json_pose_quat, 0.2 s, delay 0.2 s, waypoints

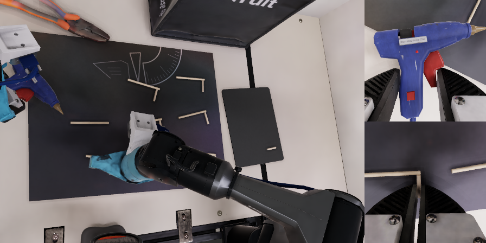R 184 -5 17, -2 -2 -100, -16 -99 2, 3. L 339 211 61, -1 -39 -92, -89 -42 19, 45. Camera 153 195 720, 17 -44 -88, -9 -90 43
{"right": {"position": [0.184, -0.005, 0.017], "rotation": [0.011, 0.997, -0.080, -0.008], "gripper": 0.003}, "left": {"position": [0.339, 0.211, 0.061], "rotation": [0.175, 0.838, -0.508, 0.100], "gripper": 0.045}}

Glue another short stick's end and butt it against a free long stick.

{"right": {"position": [0.186, -0.003, 0.017], "rotation": [0.010, 0.999, -0.052, -0.008], "gripper": 0.000}, "left": {"position": [0.339, 0.211, 0.060], "gripper": 0.000}}
